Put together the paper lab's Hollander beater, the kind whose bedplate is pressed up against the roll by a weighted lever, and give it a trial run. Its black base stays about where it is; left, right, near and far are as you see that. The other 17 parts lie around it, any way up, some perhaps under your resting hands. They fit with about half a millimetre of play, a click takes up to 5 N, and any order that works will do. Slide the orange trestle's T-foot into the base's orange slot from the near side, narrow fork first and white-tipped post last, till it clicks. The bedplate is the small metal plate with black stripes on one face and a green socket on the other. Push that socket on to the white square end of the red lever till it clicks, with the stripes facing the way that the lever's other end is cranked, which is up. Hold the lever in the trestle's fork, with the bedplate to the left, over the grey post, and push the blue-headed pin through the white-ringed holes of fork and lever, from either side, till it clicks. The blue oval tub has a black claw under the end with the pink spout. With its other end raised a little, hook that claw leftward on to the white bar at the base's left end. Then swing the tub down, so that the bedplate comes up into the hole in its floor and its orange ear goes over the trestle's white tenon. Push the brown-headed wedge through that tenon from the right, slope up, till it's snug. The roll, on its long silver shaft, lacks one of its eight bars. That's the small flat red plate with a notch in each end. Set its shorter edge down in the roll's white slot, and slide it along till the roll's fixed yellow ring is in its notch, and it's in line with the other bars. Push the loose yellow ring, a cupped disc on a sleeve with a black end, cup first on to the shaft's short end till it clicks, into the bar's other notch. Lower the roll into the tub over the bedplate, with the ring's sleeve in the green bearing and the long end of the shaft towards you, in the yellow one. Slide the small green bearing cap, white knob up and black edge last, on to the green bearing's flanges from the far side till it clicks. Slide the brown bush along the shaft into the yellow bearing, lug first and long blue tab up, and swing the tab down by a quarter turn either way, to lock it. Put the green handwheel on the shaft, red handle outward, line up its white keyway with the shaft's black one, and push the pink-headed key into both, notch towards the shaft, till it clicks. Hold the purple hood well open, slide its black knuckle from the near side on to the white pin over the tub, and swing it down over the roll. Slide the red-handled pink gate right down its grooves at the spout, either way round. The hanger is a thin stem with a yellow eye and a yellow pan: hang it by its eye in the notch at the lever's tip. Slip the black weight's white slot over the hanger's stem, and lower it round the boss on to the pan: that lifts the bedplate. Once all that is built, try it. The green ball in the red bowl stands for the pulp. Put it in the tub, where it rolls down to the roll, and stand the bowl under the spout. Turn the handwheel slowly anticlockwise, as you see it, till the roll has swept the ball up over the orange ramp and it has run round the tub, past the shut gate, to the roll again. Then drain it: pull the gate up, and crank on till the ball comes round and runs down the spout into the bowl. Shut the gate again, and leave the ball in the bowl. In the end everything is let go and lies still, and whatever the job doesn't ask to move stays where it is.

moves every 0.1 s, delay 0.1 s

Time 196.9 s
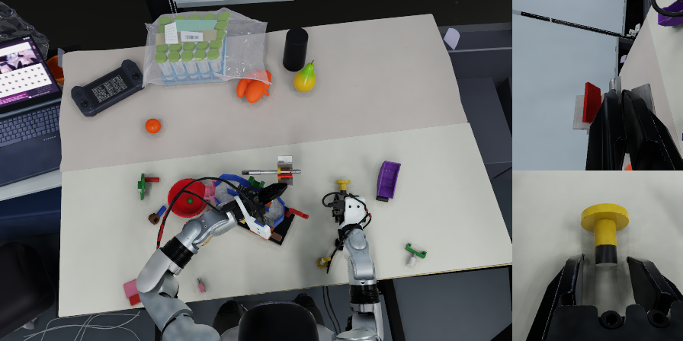C569 R560753330499545589600501501033e562731244 L519709321589500546509598483003e448711267

R500502505501500499493
R500500504501500499471
R499499503500500499474
R499498502500500499485
R499498502500500499485
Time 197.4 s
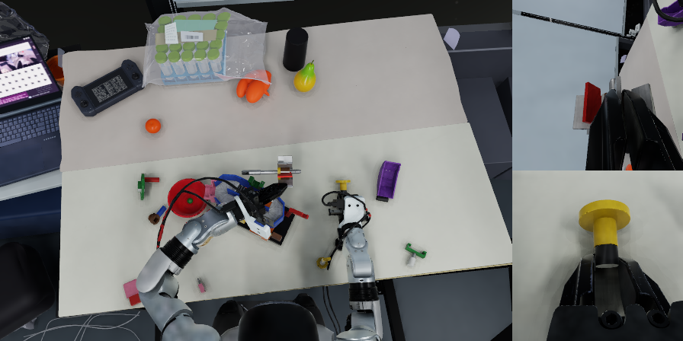C569 R560754331499545589600500501016e562731245 L519709321589500546509598483003e448711267

R499498502500500500485
R499499502
hold
hold
hold
